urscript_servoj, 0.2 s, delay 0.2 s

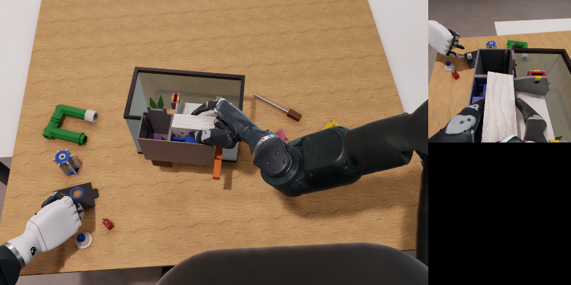R joints -104 -30 116 -15 100 -2 -55, 483 56 229, 14 81 -57, 99 -14 3, 33, tips 11 92 174, 12 143 182, -3 97 122, -22 100 124, -41 101 123. L joints -16 75 -45 -18 94 -5 4, 390 340 62, 73 24 -64, 25 -96 -8, 32, tips -10 94 175, -10 144 186, 4 98 123, 23 100 124, 41 103 123. Camera 109 34 886, 45 -2 -89, -5 -100 0
servoj([-1.8065, -0.5176, 2.0239, -0.2685, 1.7504, -0.0422, -0.9534]) # right
rq_move(168) # right
set_thumb([0.011, 0.092, 0.174]) # right
set_index([0.012, 0.143, 0.182]) # right
set_middle([-0.003, 0.097, 0.122]) # right
set_ring([-0.022, 0.100, 0.124]) # right
set_little([-0.041, 0.101, 0.123]) # right
servoj([-0.2837, 1.3057, -0.7817, -0.3173, 1.6471, -0.0866, 0.0612]) # left
rq_move(171) # left
set_thumb([-0.010, 0.094, 0.175]) # left
set_index([-0.010, 0.144, 0.186]) # left
set_middle([0.004, 0.098, 0.123]) # left
set_ring([0.023, 0.100, 0.124]) # left
set_little([0.041, 0.103, 0.123]) # left

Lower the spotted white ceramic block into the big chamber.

rq_move(136) # right
set_thumb([0.011, 0.091, 0.175]) # right
set_index([0.012, 0.145, 0.182]) # right
rq_move(177) # left
